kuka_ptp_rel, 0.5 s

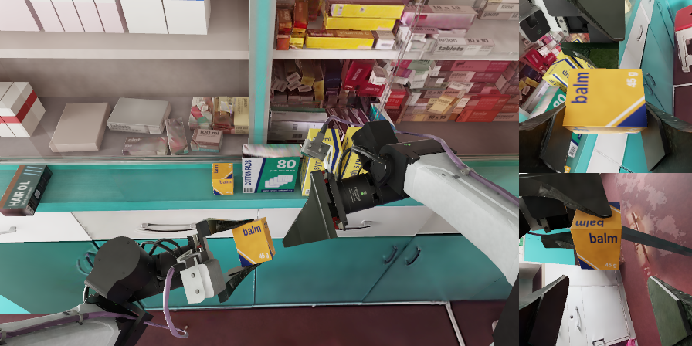R joints 11 96 73 -55 -72 -21, 258 -60 1102, -12 95 -30, 58 -19 -80, 83. L joints -29 80 17 72 45 27, 248 6 1092, 26 -96 11, -79 -27 -54, 64. Camera -8 14 1591, 63 -4 -78, -2 -100 3

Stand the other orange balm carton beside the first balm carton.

R: GRIP(83.6)
L: PTP_REL {A1 -0.19, A2 0.34, A3 -0.47, A4 0.79, A5 -0.41, A6 -0.08}
L: GRIP(59.4)
